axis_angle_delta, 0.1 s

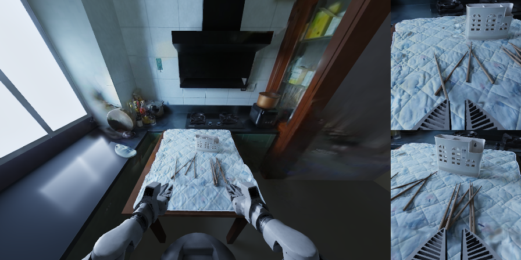R 378 -160 123, 81 18 -56, 22 -97 0, 20. L 378 161 124, 81 -18 -56, -22 -98 0, 19. Base. Camera 54 23 699, 84 0 -55, 0 -100 0

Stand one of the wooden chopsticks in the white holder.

right position: 0.0 0.0 0.0; gripper: 2.0
left position: 0.0 0.0 0.0; gripper: 2.0
base: 0.9 0.0 0.0
